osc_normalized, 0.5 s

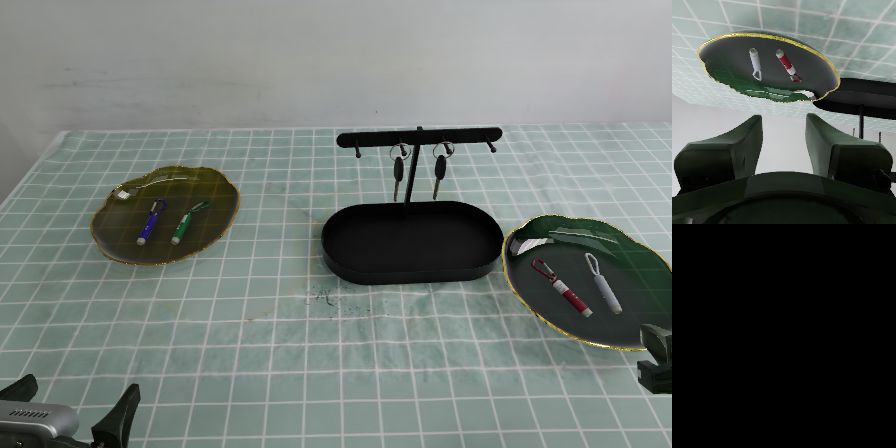R 216 -307 154, 79 -6 -62, -4 99 -14, 34. L 172 280 125, 93 -7 -36, 9 100 3, 100. Camera 8 23 527, 70 1 -71, 0 -100 -1

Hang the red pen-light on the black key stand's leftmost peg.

[0.333, -0.024, -0.105, -0.086, 0.504, 0.152, 0.32, 0.000, 0.000, 0.000, 0.000, 0.000, 0.000, -1.00]
